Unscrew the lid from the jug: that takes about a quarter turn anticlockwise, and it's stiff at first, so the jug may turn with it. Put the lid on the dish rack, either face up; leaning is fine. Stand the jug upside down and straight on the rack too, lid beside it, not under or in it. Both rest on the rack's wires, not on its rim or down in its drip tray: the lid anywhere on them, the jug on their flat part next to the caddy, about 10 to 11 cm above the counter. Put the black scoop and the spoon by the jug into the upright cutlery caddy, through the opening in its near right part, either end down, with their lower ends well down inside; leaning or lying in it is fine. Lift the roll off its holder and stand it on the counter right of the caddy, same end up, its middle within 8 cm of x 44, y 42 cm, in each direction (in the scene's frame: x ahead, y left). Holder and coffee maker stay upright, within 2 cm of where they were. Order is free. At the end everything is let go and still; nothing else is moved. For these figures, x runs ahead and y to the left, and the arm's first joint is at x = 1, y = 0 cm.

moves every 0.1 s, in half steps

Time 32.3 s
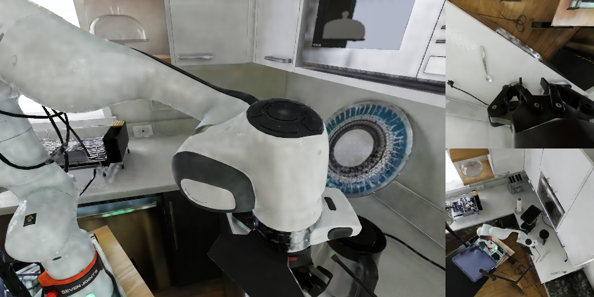C526 R528600320516597518431498573054e407504345

R559526435506498487500
R564528426508498485500
R553526436504498487500
R552528430504498489500
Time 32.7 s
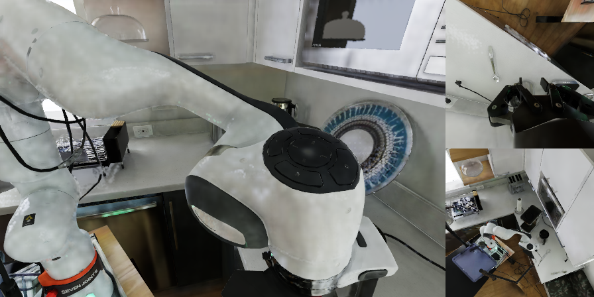C526 R534603311521595521432499573054e417506348

R554528427506498489500
R557530419508498489500
R546526429507498491500
R548530426505498491500
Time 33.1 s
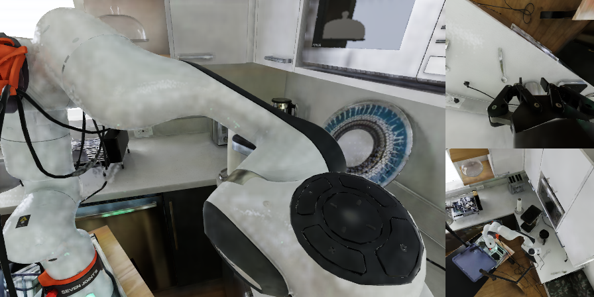C526 R540606300525594524433499574054e428510350

R552530426506498489500
R557530421508498487500
R547528433508498489500
R548532430508498489500
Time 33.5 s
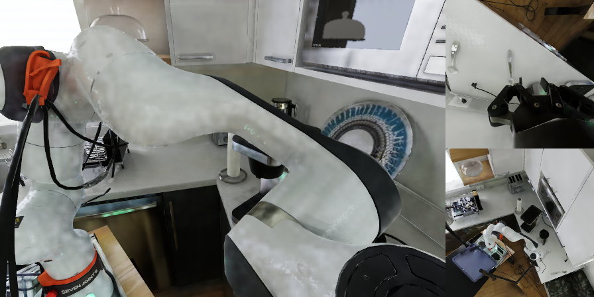C526 R545609290528592526434499575054e439516348

R554536429508498487500
R561540422510500486500
R549534436508500487500
R548552453506498489500
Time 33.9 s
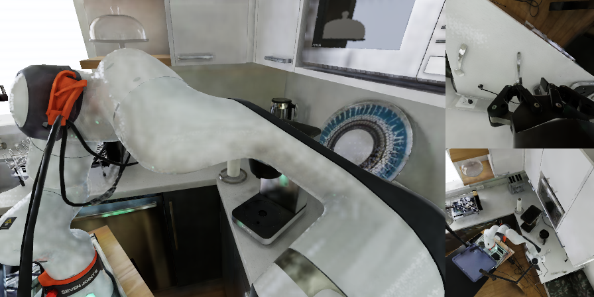C526 R551614281531591529435498576054e447523344

R548562471504498489500
R548566483504498489500
R538552484504498489500
R532544485503498490500
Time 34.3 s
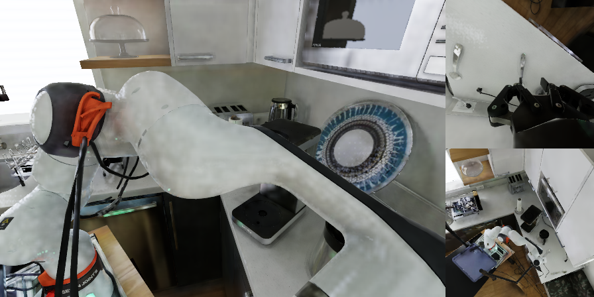C526 R556622281531590531434497575054e453528342

R526536486503500490500
R525530490501500490500
R523528491500500488500
R521526489500500488500
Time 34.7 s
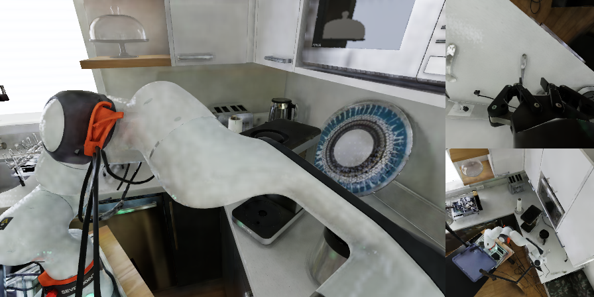C526 R558627282530590531434496575054e455531342

R520524487500502488500
R518522485500502488500
R518522485500502488500
R518520485500502488500
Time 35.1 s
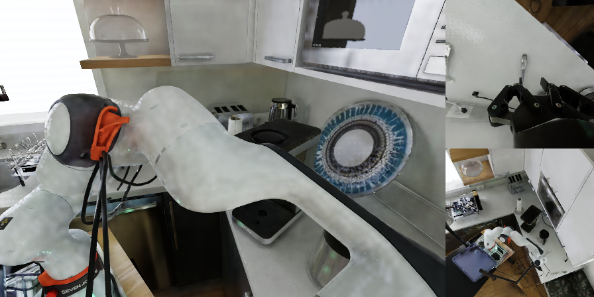C526 R559630283530590532434496575054e456532342

R518516483500502488500
R516510482500502488500
R513506480500502488500
R513504480498502488500
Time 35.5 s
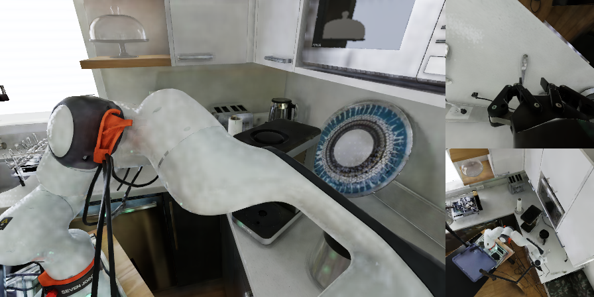C526 R559631283530590532434496575054e457533341

R513504480498502488500
R512504482500502488500
R512504482500502488500
R512504482500502488500
R512504482500502488500
R512504482500500488500
R512504482500500488500
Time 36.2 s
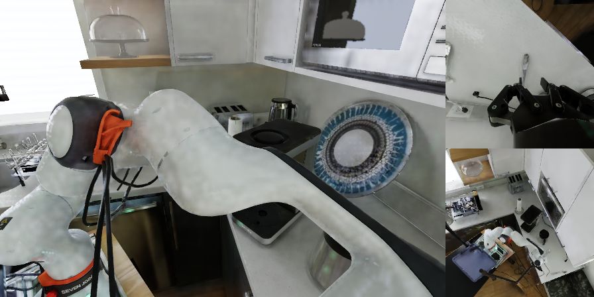C526 R560631283532589532434497575054e457533341

R506504485501502492500
R506504487499502492500
R509504491499502494500
R507504493499502494500
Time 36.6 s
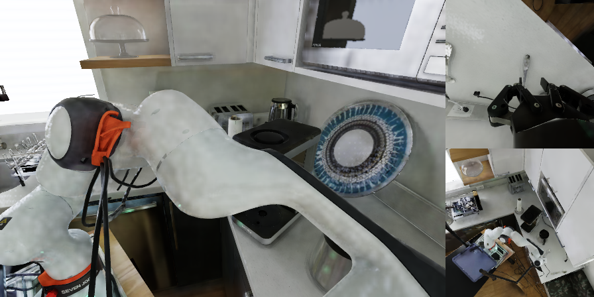C526 R560631282532589531434498575054e457533341

R507504491499502494500
R507502491499502494500
R507502491499502494500
R507502491499502494500
R507502491499502494500
R507502491499502494500
R503504492
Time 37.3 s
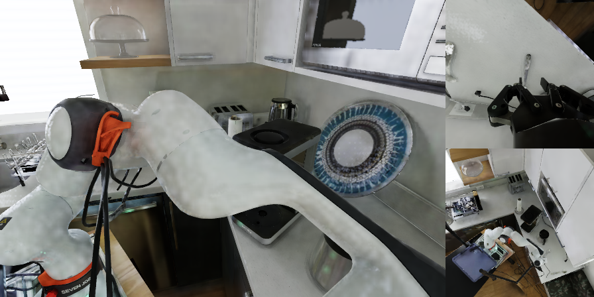C526 R561631281534589531434499575054e457533341

R501504494
R497504496
hold
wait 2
R505526505
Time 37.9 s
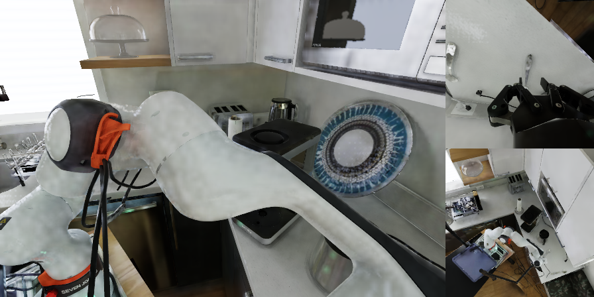C526 R561631281535589531435500576054e457534340

R509548507
R509550507
R509554507
R509546505
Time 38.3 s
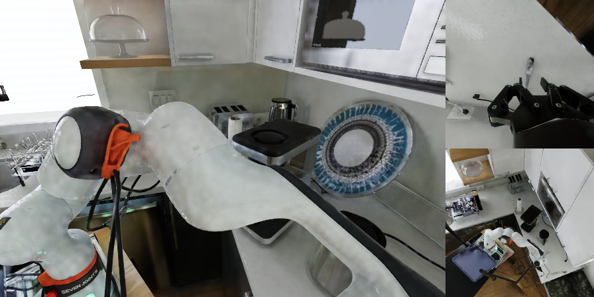C526 R562639282535588531435499576054e459536340

R511538504500498500500
R510530503
R510518499
R512514498
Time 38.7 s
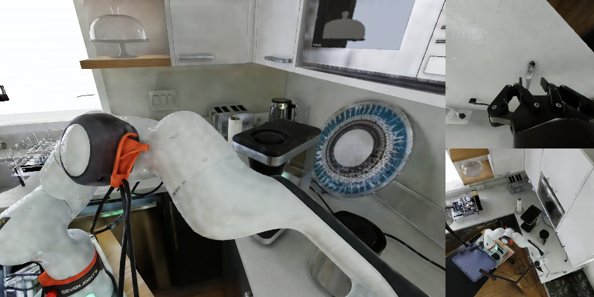C526 R563644283534588531434499575054e461538339

R512512500
R512514502
R512516502
R512516502
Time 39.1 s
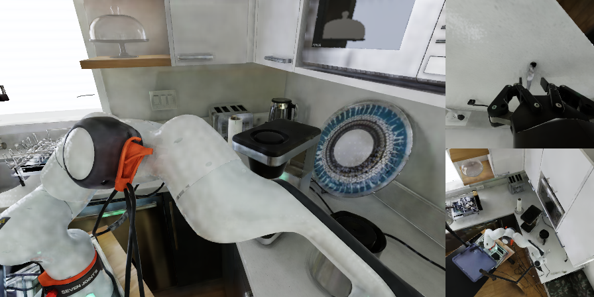C526 R564646284535588531434499575054e462540339

R512512500
R510506499
R508502497
R505500495
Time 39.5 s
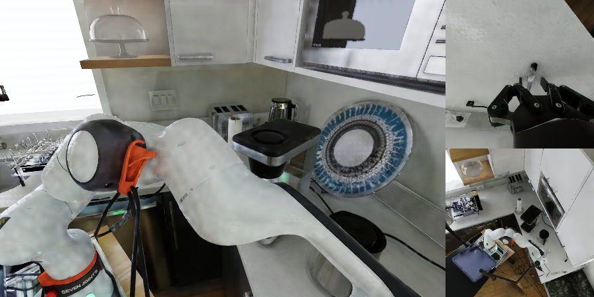C526 R564647284534588531434499575054e462541339

R505498495
R506498497
R506498497
R506498499
R506498497
R506500497
R504500497
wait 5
R502500500500500500460
R502500500500500500460
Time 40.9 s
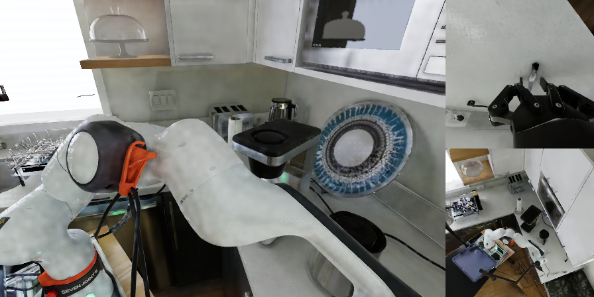C526 R565647284535588531434500575046e462541339

R502500500500500500460
R500500500500500500460
R500500500500500500468
R498502500500500500477
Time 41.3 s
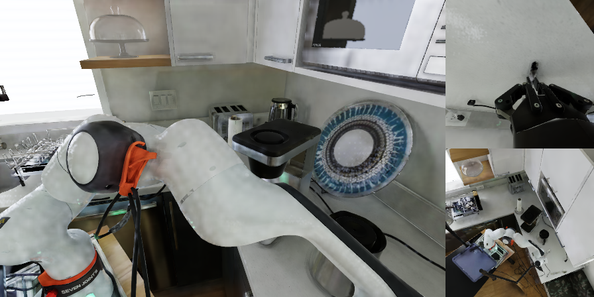C526 R565647284535588531434500575015e462541339

R498502502500500500485
R498502502500500500486
R498502502500500500486
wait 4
R491472495
R482442488
R475412481
R467388479
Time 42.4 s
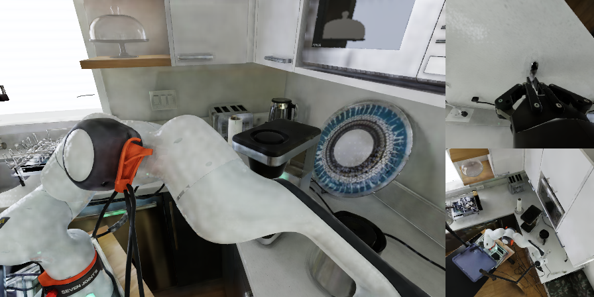C526 R566642281537588530434502575015e461539339

R466406489
R466436501505498505490
R469466509505500507490
R469488513505500509490
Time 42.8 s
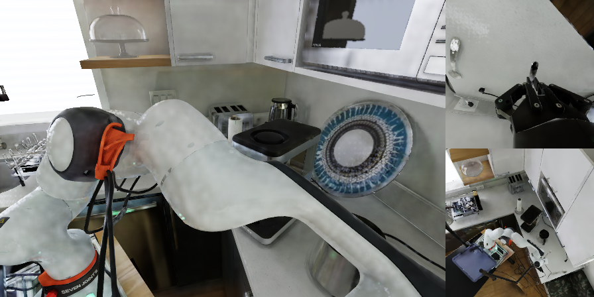C526 R565633279539587530434504575015e458535338

R469494513503500510490
R471492512503500510490
R473490512503500510490
R475488512503500510490
R475488512503500510490
R475488512503500510490
R475488512503500510490
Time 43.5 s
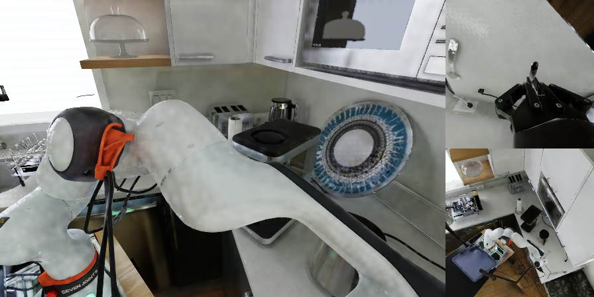C526 R564634279538587530434503575015e458535338

R475488512503500510490
R479486509503500506490
R485488506
R488492504
